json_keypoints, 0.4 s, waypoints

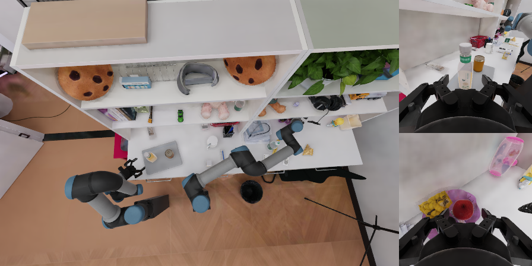R 559 -1114 107, 49 -47 -74, -70 -72 -1, 85. L 347 191 159, 56 -72 -40, -79 -61 0, 85. Camera 123 -230 1553, 27 -4 -96, -14 -99 0
{"right": {"points": [500.8, -1057.9, 195.3, 595.9, -1076.5, 107.2, 522.6, -1151.6, 106.4]}, "left": {"points": [279.4, 277.9, 207.5, 305.0, 159.1, 158.7, 388.0, 223.1, 159.2]}}

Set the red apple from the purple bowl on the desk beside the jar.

{"right": {"points": [518.4, -1059.4, 159.3, 616.6, -1085.6, 76.7, 540.0, -1157.4, 75.1]}, "left": {"points": [279.4, 277.9, 207.5, 304.9, 159.1, 158.7, 388.1, 223.1, 159.1]}}
